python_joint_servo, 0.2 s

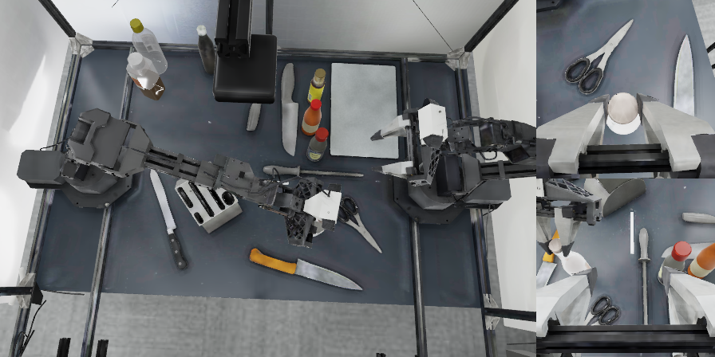R joints 0 -64 50 -2 48 2, 1 -244 298, -1 81 -58, 100 1 0, 62. L joints -13 29 -19 5 39 -6, -128 -147 177, -11 -65 -75, -99 17 0, 25. Camera -267 -27 1037, 26 1 -96, 5 -100 0
right.servo_j([-0.002, -1.115, 0.872, -0.030, 0.839, 0.040])
right.gripper.move(0.062)
left.servo_j([-0.220, 0.511, -0.327, 0.092, 0.674, -0.097])
left.gripper.move(0.025)

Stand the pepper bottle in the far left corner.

left.servo_j([-0.187, 0.364, -0.157, 0.196, 0.615, -0.241])
left.gripper.move(0.000)
